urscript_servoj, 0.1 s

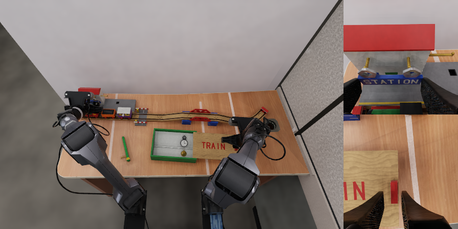R joints -36 78 -43 7 52 -35, 203 -276 89, 17 -1 -99, -8 -100 0, 22. L joints 45 116 -71 -73 34 105, 431 397 75, 76 -4 -65, -5 -100 -1, 75. Camera -130 13 921, 50 -1 -86, -2 -100 0
servoj([-0.6366, 1.3615, -0.7481, 0.1275, 0.8997, -0.6054]) # right
rq_move(200) # right
servoj([0.7779, 2.0240, -1.2309, -1.2826, 0.5946, 1.8368]) # left
rq_move(63) # left

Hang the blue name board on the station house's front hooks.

servoj([0.7685, 2.0370, -1.2622, -1.2617, 0.5913, 1.8054]) # left
rq_move(73) # left
